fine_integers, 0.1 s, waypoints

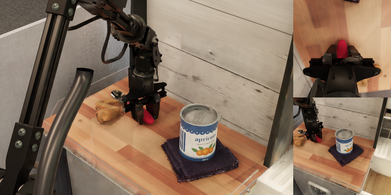R 350 171 12, 1 0 -100, -99 10 -1, 22. Camera -148 -392 549, 56 62 -55, 75 -67 0
35042,17090,1242,-21070,23296,-113,2227

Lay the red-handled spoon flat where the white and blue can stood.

35052,17043,3191,-21252,23265,-52,76
